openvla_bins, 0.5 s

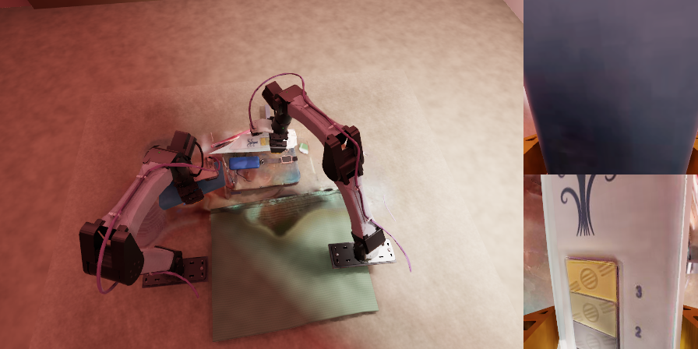R 41 -125 1034, -22 46 86, -9 -89 45, 72. L -230 32 908, 1 27 96, 41 88 -25, 81. Camera 948, -2 -46 -89

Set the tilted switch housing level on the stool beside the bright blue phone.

127 127 128 128 128 128 208 128 128 128 128 128 128 164
